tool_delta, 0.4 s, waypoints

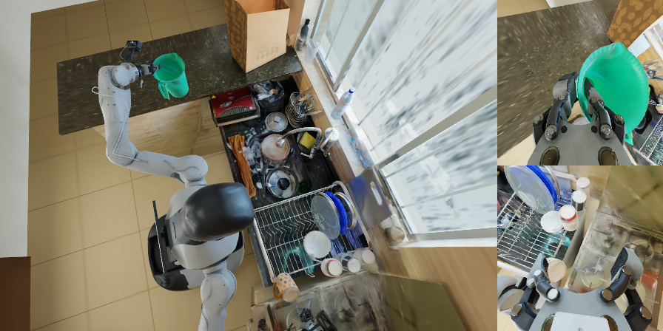R 284 1057 -239, 65 58 50, 62 -2 -78, 121. L -445 928 834, 39 58 71, 92 -30 -26, 9. Camera 1361, 0 94 33, 100 0 0

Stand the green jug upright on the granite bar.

L519426509518504485491
